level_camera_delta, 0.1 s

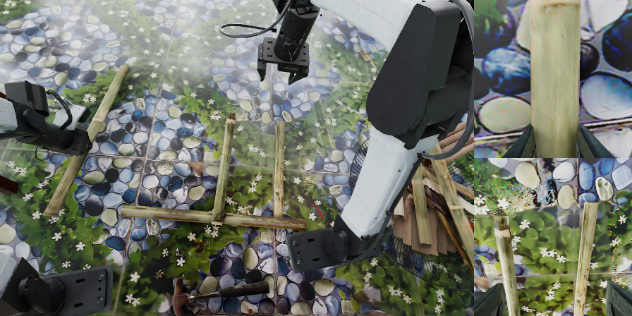R 149 453 414, 1 100 5, 100 0 -7, 70. L -373 647 291, 5 96 29, 99 0 -16, 30. Camera 689, 10 92 38, 99 -11 0

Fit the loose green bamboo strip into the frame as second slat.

R500500500500500500501 L530477533503543499470
